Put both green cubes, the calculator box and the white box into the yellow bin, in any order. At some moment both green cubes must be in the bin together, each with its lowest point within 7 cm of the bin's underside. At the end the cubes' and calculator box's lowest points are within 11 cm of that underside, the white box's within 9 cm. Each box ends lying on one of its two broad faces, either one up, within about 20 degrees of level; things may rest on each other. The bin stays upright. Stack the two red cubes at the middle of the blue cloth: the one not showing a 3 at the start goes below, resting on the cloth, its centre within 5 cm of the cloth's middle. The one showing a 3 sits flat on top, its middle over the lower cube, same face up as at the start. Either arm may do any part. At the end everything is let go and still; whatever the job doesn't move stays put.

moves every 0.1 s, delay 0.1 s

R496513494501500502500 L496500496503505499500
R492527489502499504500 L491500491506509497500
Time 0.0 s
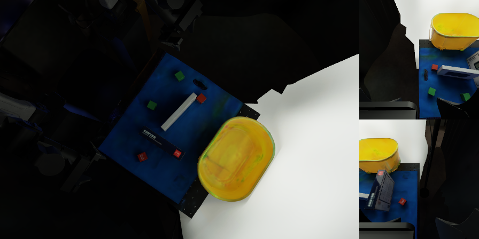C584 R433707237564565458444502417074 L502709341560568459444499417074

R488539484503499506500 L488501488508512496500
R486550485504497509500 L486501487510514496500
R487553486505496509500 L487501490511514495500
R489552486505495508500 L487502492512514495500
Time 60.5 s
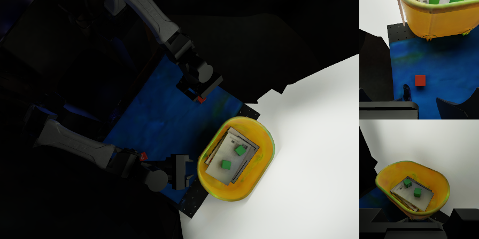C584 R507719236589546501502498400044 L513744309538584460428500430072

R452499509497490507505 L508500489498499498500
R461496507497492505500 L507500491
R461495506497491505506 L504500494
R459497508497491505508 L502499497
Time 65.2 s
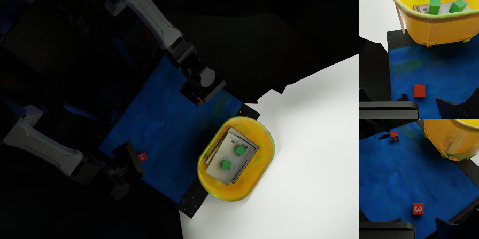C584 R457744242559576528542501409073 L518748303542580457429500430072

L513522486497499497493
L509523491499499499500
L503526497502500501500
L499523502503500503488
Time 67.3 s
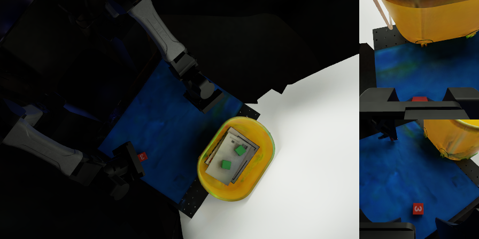C584 R457744242559576528542501409073 L515753296539581456424501435026

L461478469498518499490
L473488484500513501490
L474491485500512501490
L474491482500513500490
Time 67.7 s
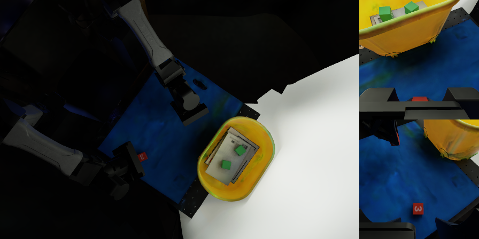C584 R457744242559576528542501409073 L503748285531579448413501450026

L473493479499513499490
L473494479499513500490
L480497486500510501490
L488503491500508501490
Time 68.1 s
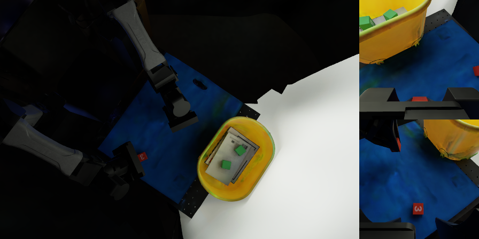C584 R457744242559576528542501409073 L497746279527578444409502459026

L491508495501507501490
L491513496501507501490
L491514496501507501490
L490513495500508501490
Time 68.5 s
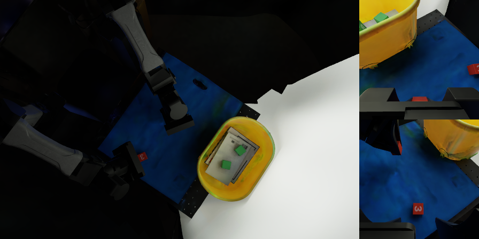C584 R457744242559576528542501409073 L495747277524578443407502463026

L489513496500507501490
L489514497501507501490
L489516498501507501490
L491515499501506501490
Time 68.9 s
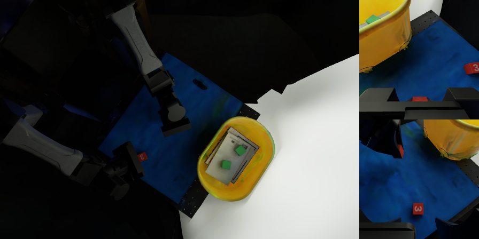C584 R457744242559576528542501409073 L493748275522577441405503468026

L493513501501504501490
L495511502501503501490
L496509502501503501490
L495509502502503502490
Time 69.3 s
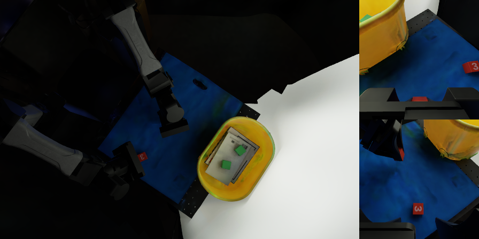C584 R457744242559576528542501409073 L492749274521577440405503470026

L495509503502503502490
L495509503502503502490
L495508503501502502490
L495507502501502502490
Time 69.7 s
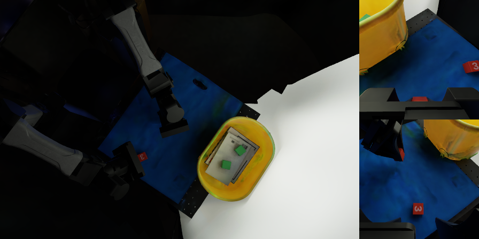C584 R457744242559576528542501409073 L492750274521577440404503471026

L495508503501502502490
L495507503501502502490
L495508502501502502490
L495508503501502502490
L495507503501502502490
L495508503501502502490
L495508503501502502490
L495508503501502502490
L495508503502502502490
L495508503502502502490
L496507503502502502490
L496507503
L496507503
L496506503
L496506503
L497506503
L497505503
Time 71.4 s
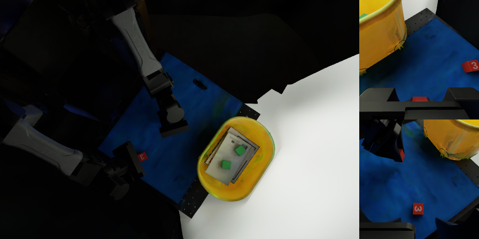C584 R457744242559576528542501409073 L491750274520578440404502471026

L497505503
L497505503
L497505503
L497513504503501502490
L496522505505501503490
L495530507506501504490
L495532508507501504490
L495527508506501504490
L496520507505501503490
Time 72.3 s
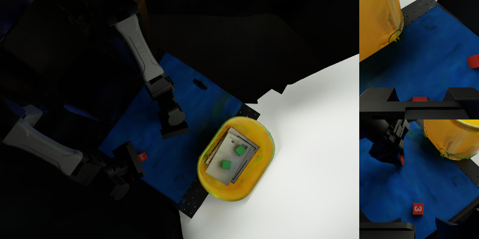C584 R457744242559576528542501409073 L491758275517581444404501471026

L496512505503501502490
L497507504
L497505504502501501532
L497504504502501501532
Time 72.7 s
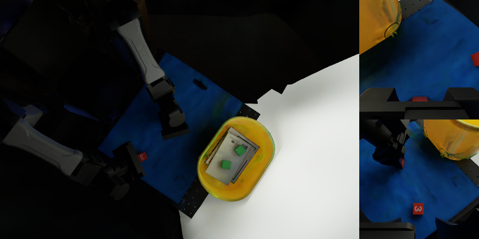C584 R457744242559576528542501409073 L490760276516583446404500472027

L497505504502501501530
L497505504502501501510
L497504504
L497505504
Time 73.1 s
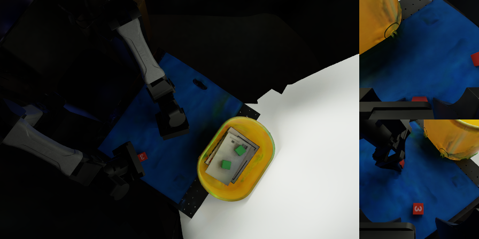C584 R457744242559576528542501409073 L490760276516583446404500472057

L497505504
L497505504
R511508506495501501500 L497505504
R521517511491501502500 L497504504
R520515510492501502500 L497504504
R520519506494502502492 L497489506501500501500
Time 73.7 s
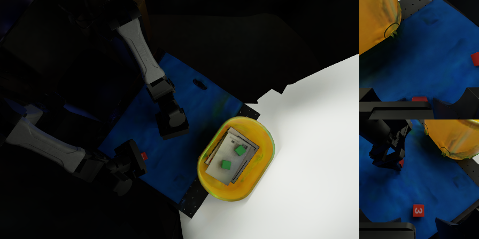C584 R459747244557578526544498410073 L490760276516583446404501472057

R516521498495504501492 L497474507499500500500
R512518493496504500500 L497472507
R507519494498503501500 L496458511496500498500
R505518496500502503500 L496446515494500497500
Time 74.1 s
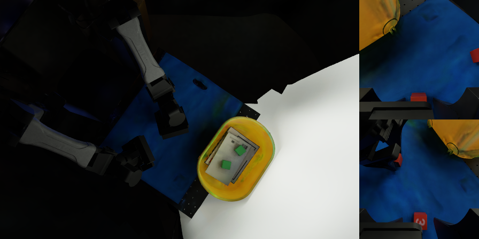C584 R462754246554581523543496410066 L489760278515584448404500472057

R505513497 L497450515494500498500
R504510498501502501488 L494458523495499498500
R505503497500502500488 L490471533496498499500
R506501497500501500500 L486480544
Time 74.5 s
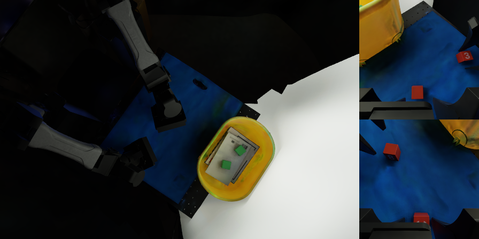C584 R461760246550583524543500410054 L487748282517581444404501473057

R506501496 L492481533497498499500
R506499496500501499460 L495476529495498498500
R507496496499501498460 L493475531494498498500
R506496497500501498460 L490476538494498498500
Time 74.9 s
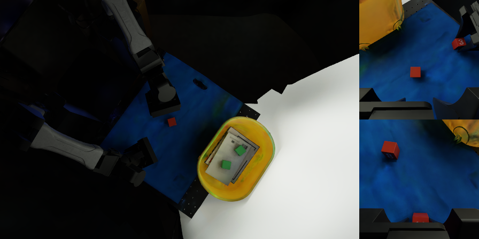C584 R461761246550584524543500410033 L482745294517582445404500471057

R507496497500501498474 L494478529494498498500
R506496497500501498474 L494478528494498497500
R507496498500501498474 L492479531495498497500
R507496498 L488480539495498498500
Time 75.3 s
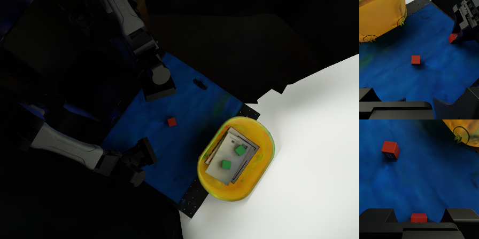C584 R461761246550584524543500410026 L478741306519579442405500469057

R507496497 L492481531496498498500
R506496497 L497486519497499499500
R507496497 L499493508
R508481499 L499498506
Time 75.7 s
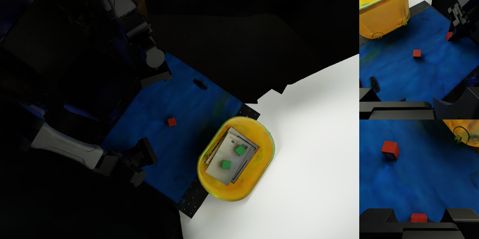C584 R461761246550584524543500410026 L476736312521577439405501468057

R509466501499502497490 L499498506
R510462500499503496490 L499498506
R518459509499504495490 L500498506
R524456519499505495490 L500498506
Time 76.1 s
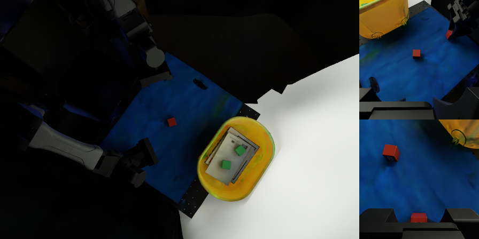C584 R461758246549584524542502409026 L476736312520577439405500469057

R531453527499505494490 L500498505
R527458522499505494490 L499497504
R527461521499506494490 L500497503
R528464522499508494490 L500496503
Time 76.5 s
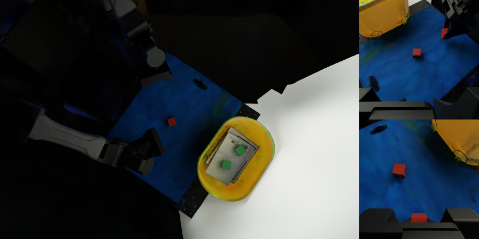C584 R469751255550583524541501409026 L476737312520577440405500468057

R532465526499508494490 L500496503
R529468523500507494490 L500496503
R530471524500507494490 L500496503
R530477523501508496490 L500496503
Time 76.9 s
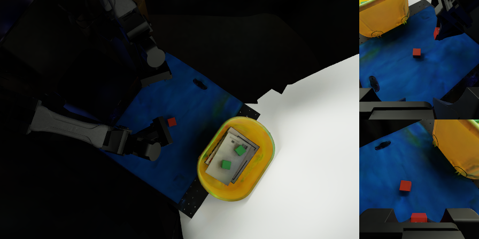C584 R476745263553582521538499407026 L476737313520577440405500468057

R530480524501508496490 L500496503
R528484523501507497490 L500496502
R522493522501506498490 L500496502
R518497516500507498490 L500496502
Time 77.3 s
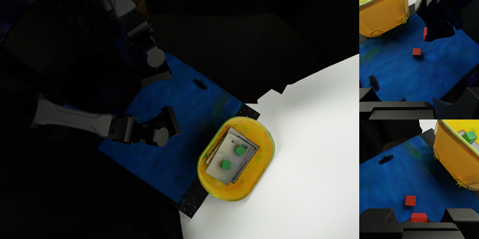C584 R483741270556581519534498406026 L476737313520578440405500468057

R516499512500506498490 L500496502
R516498509500506496490 L500496502
R517495508500505495490 L500497502
R518493507500504494490 L500499502
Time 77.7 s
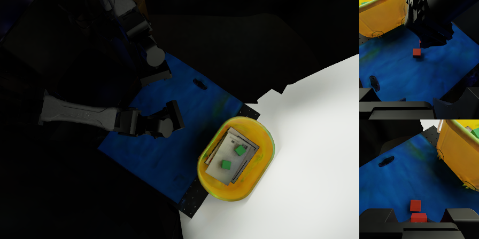C584 R485744275555582517530499405026 L476736313520577440405500468057

R517494507500504495490
R516496508500503495490
R516496508500503495490
R515493507500503495490
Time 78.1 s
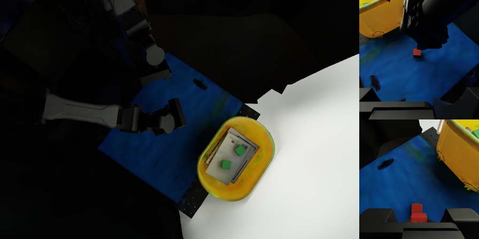C584 R487745277556582515528498404026 L476736313521577439405500468057

R514492504501502495490
R512492502501502496490
R512492501501502496490
R512491501501502495490
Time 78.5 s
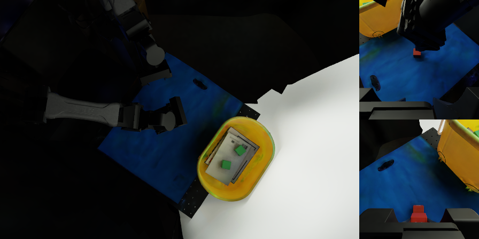C584 R487745278556581515528498404026 L476736313521577439405500468057

R512490501500501495490
R512489501500501495490
R511489501500501495490
R511489501500501495490
R511489501500501495490
R511489501500501495490
R511489501500501495490
R510490501501501496490
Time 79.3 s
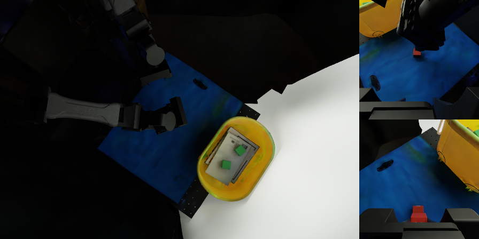C584 R488745278557581514527498404026 L476736313520577440405500468057

R509491501501501496490
R506495502
R502499502
hold
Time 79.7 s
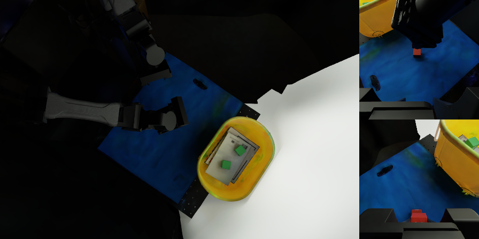C584 R490743277560579514526497404026 L476736313520577440405500468057

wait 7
R499508501500500502490
R499514502500500503490
R500518502500500504490
R499520502500500505490
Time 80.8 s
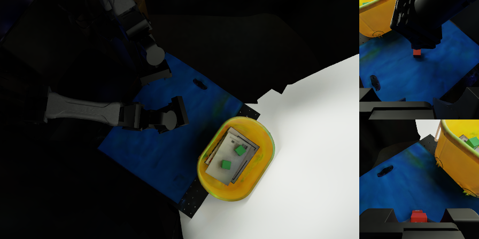C584 R491744278559579514526498403026 L476736313520577440405500468057

R499518500500500504490
R499514499500500503490
R499511499500500503490
R499511499
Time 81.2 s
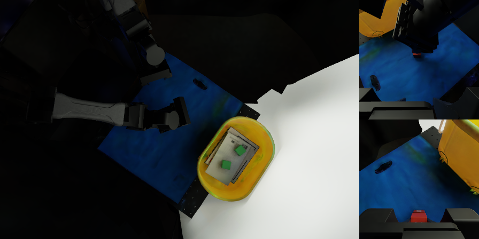C584 R490749279556581515526499404026 L476736313520577440405500468057

R499512499
R499510499500500502490
R499507499
R498506499
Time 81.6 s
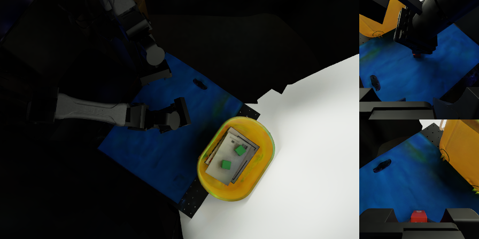C584 R490751279555582515526500404026 L476736313520577440405500468057

R498506499
R498505499
R498505499
R499505499
R498505499
R498505499
R498505499
R498505499
R499505499
R499505499
R499505499
R499502499
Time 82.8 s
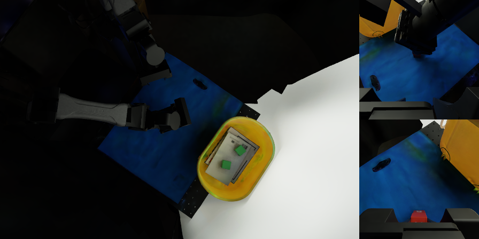C584 R490752279555582515526500404026 L476736313520577440405500468057

hold
hold
R499501499500500501532
R499501499500500501532
R499501499500500501530
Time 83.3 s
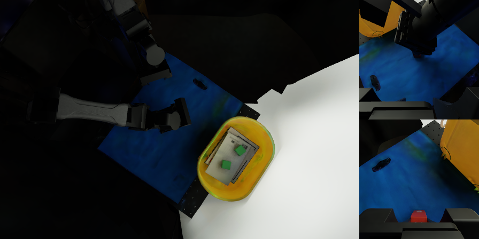C584 R490752279555583515526500404037 L476736313520577440405500468057

R499501499500500501510
hold
hold
hold
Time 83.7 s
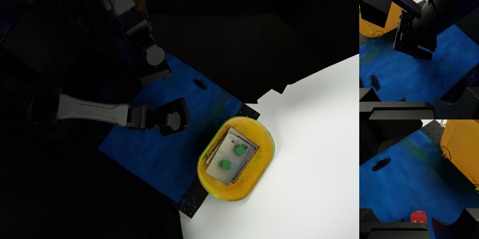C584 R490753279554583515526500404058 L476736313520577440405500468057

hold
hold
hold
R496487499
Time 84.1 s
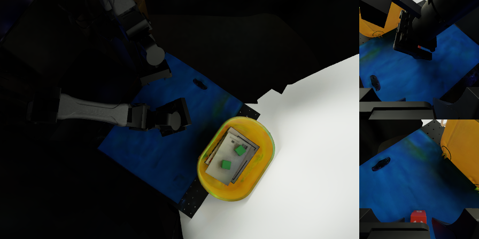C584 R490753279554583515526500404058 L476736313520577440405500468057

R493475498500500499500
R488463497499500497500
R483454496499500495500
R476441493499500490500
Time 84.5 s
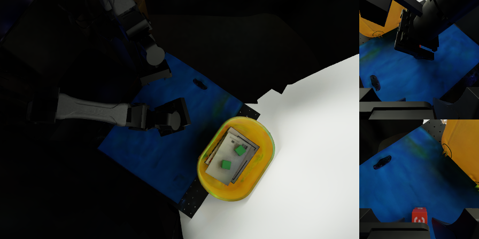C584 R488749279552584515526501404058 L476736313520577440405500468057

R470435490498500487500
R475453491498499490500
R486473494499499493500
R494493499500498497500
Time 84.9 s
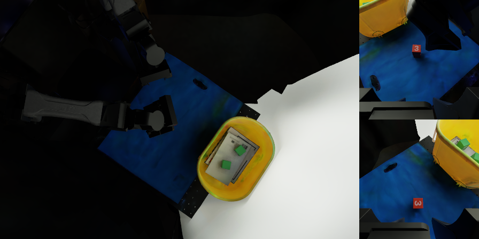C584 R482732276562577513525496403058 L476736313520577440405500468057

R494504501
R495502501
R497500500
R497500500
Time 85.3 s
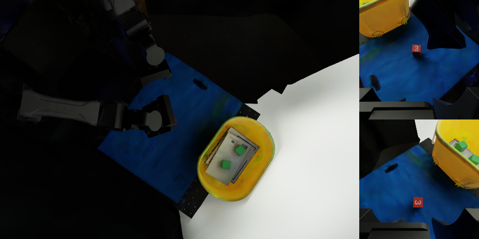C584 R481733277561578513526497403058 L476736313520577440405500468057

R497500500
R497500500
R497500500
R497500500
R497499499
R499496499
R501493499
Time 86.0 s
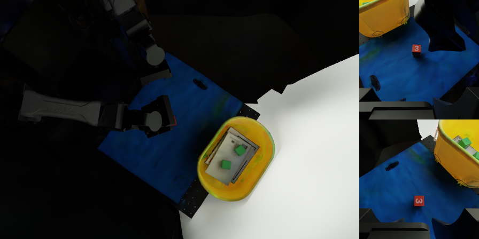C584 R480735277560579514527497404058 L476736313520577440405500468057

R502491499
R502491499
R501492499
R501492499
R501492499
R501492499
R501492499
R501492499
R500492499
R500492499
R500492499
R500492499
R500493500
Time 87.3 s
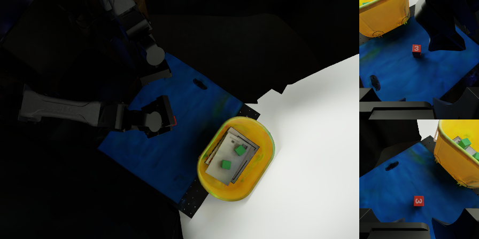C584 R480734277560579515527497404058 L476736313520577440405500468057

R501494500
R501495500
R500497500
R500496500
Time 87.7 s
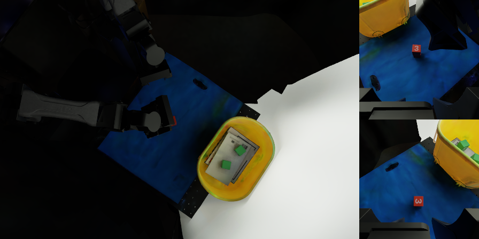C584 R480734277561578514527497404058 L476736313520577440405500468057

R500497500
R500496500
R500496500
R501496500
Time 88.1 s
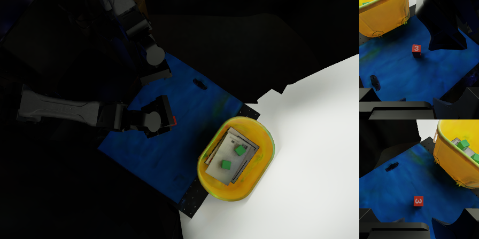C584 R480734277561578514527497404058 L476736313520577440405500468057

done
